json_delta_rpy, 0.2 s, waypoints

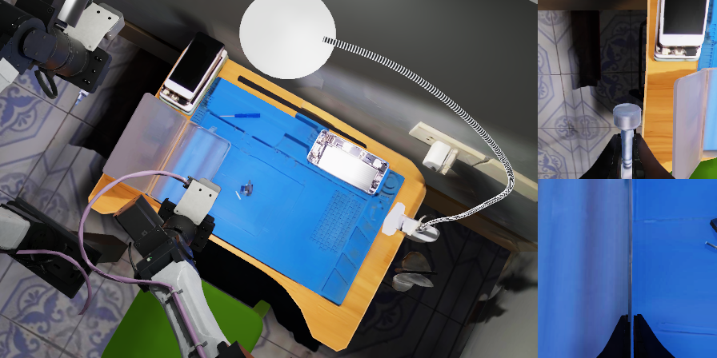R 226 99 24, 55 14 -82, 9 -99 -10, 2. L 319 338 199, 19 2 -98, 6 -100 0, 6. Camera 226 -69 975, 13 8 -99, 55 -83 0

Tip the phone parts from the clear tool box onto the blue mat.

{"right": {"position": {"x": 7.9, "y": -1.6, "z": -4.8}, "rotation": {"roll": -0.3, "pitch": -3.6, "yaw": -1.0}, "grip": 0.31}, "left": {"position": {"x": 0.0, "y": 0.0, "z": -0.2}, "rotation": {"roll": -0.1, "pitch": -0.4, "yaw": 0.4}, "grip": 0.00}}
